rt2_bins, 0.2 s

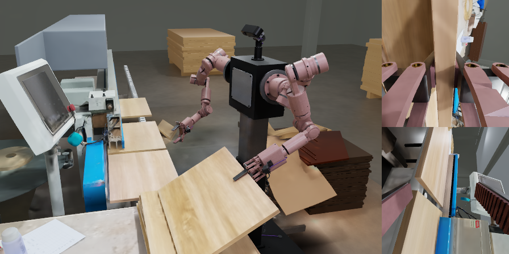R 328 -307 101, 78 60 -18, 14 11 98, 80. L 355 604 270, 85 -11 -51, 51 -6 86, 15. Camera 935 1679 923, -32 -88 -34, -94 34 0

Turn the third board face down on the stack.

0 128 128 128 128 128 128 1 123 129 119 128 120 128 255
